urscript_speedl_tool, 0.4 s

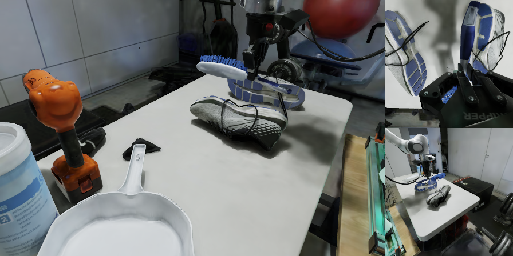R 186 260 689, 2 100 0, -56 1 -83, 15. Camera 423, 2 55 84, 100 -4 0

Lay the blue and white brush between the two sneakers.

speedl(in_tool([0.027, -0.058, 0.087, 0.01, 0.00, -0.01]), a=5)
rq_move(255)
